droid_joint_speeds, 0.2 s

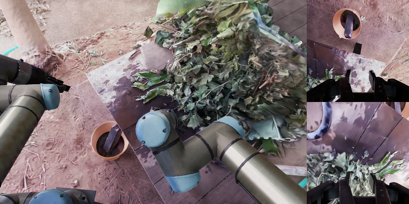R joints 126 -106 127 -130 -117 60, 328 -47 240, 49 -19 -85, 44 90 5, 40. L joints 98 -98 126 -136 -115 38, 443 389 206, 33 -38 -87, 57 81 -13, 40. Camera 12 14 949, 47 1 -88, 8 -100 3

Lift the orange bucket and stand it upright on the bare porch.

[0.60, 0.79, -0.33, 0.04, -0.28, 1.11, 0.55, 0.13, 0.54, -0.06, -0.15, -0.19, 0.63, 0.54]
